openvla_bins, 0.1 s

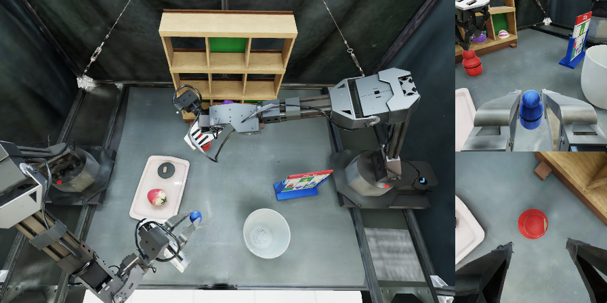R -70 -54 718, -23 10 97, 71 -66 24, 60. L -93 177 595, 65 -52 56, 74 61 -29, 21. Camera 723, 2 -46 -89

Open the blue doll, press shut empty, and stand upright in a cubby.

129 134 130 138 125 137 255 128 128 128 128 128 128 0
